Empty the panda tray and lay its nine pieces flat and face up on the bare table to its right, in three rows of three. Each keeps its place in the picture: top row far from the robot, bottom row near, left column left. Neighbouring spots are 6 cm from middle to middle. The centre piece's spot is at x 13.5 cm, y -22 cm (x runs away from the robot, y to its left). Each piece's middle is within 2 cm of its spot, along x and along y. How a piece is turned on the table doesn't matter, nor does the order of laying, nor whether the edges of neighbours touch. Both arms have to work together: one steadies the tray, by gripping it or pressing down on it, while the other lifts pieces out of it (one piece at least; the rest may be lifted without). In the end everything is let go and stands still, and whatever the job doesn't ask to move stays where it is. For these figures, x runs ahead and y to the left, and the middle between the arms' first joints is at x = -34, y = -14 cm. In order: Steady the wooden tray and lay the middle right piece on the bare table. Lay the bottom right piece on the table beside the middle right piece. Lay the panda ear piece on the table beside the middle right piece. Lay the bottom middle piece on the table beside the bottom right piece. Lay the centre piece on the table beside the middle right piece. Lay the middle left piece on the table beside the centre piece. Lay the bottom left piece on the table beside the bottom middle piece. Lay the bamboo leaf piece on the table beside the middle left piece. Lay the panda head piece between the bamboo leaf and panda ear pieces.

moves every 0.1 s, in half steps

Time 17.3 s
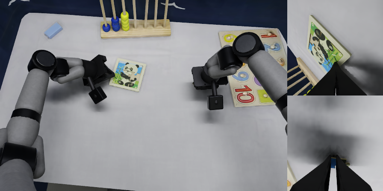C571 R553696328501600500400501492009e586613264 L476695339562576520427565480000e438627258

R500494506 L496528480494502504500
R500494506 L497528478494502504500
R500494506 L496530480494502504500
R502492505 L497530478494500504500
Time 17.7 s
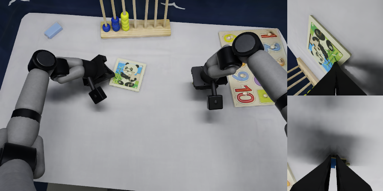C571 R552696328500600500400500492009e586613264 L476695339562576520426565481000e438627258

R502494505 L497530478492500504500
R503496503 L497530478492500504500
R501498503 L495528479492502504500
L495530479492502504500
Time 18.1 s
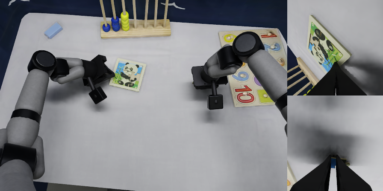C571 R552696329500600500400500492009e586613264 L476695339562576520427565480000e437627258

L494530481494502506500
L494530481494500506500
R502498501500500500509 L492530480494500506500
R502498501500500500509 L495528479494502506500
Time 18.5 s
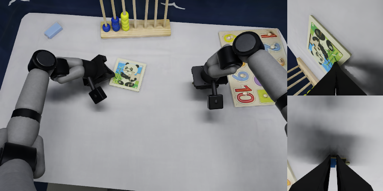C571 R552696329500600500400500491013e586613264 L476695339562576520427565480000e438627258

R500500500500500500507 L497528478494502504500
L495530479494500504500
L495530479494500504500
L495530477492502504500
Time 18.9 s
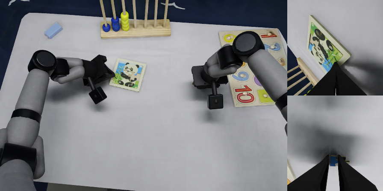C571 R552696329501600500400501491017e586612264 L476695339562576520427565481000e438627258

R500496500 L495528479492502504500
R500492500 L494530481494500506500
R491484501 L492530480494500506500
R483480500500502500500 L495528479494502506500
